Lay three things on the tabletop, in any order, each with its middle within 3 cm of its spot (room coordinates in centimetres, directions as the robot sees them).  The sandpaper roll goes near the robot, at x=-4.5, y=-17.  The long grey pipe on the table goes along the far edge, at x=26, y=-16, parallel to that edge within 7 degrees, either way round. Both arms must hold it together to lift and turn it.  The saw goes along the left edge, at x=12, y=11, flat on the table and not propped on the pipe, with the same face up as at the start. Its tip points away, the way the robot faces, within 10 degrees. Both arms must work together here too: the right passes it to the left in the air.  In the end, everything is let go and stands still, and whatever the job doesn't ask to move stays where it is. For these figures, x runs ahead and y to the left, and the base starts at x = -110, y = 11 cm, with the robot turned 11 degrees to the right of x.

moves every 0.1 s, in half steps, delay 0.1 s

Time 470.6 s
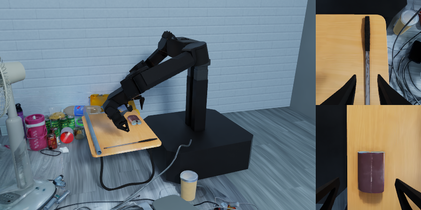C520 R460677702513594467406501466091e467617792 L455676621554582520534500406034e479583587

R489494502
R496498501
hold
hold
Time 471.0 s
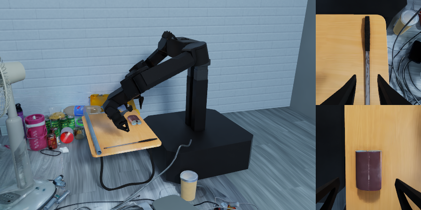C520 R459676702512594467406500466091e467616792 L455676621554582520534500406034e479583587

hold
hold
hold
hold
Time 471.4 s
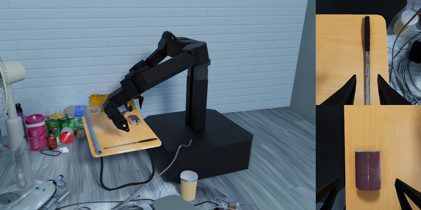C520 R459676702512594467406500466091e467616792 L455676621554582520534500406034e479583587

hold
hold
hold
hold
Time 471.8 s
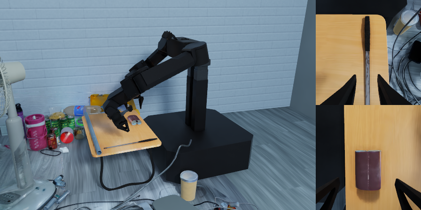C520 R459676702512594467406500466091e467616792 L455676621554582520534500406034e479583587

hold
hold
hold
hold
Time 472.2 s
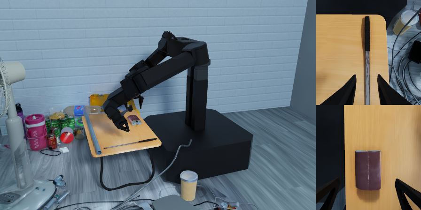C520 R458676702512594467406500466091e467616792 L455676621554582520534500406034e479583587

done
